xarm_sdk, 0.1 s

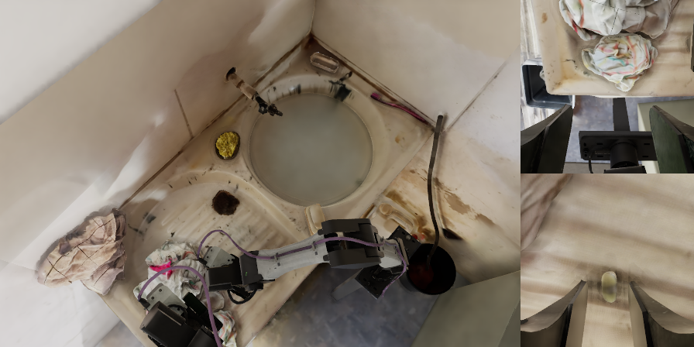R 256 93 -9, 25 9 -96, 26 -96 -2, 34. L 241 262 215, 40 1 -92, 0 -100 -1, 66. Camera 122 173 1214, 25 -27 -93, -73 -68 0
right.set_servo_cartesian([256.0, 92.8, -9.2, -178.7, -15.2, 14.9])
right.set_gripper_position(335)
left.set_servo_cartesian([241.3, 262.3, 215.0, -179.5, -23.5, -0.4])
left.set_gripper_position(646)

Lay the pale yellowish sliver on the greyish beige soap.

right.set_servo_cartesian([253.7, 90.3, -13.9, -179.3, -14.2, 15.1])
right.set_gripper_position(25)
left.set_servo_cartesian([241.3, 262.2, 215.0, -179.5, -23.5, -0.5])
left.set_gripper_position(644)
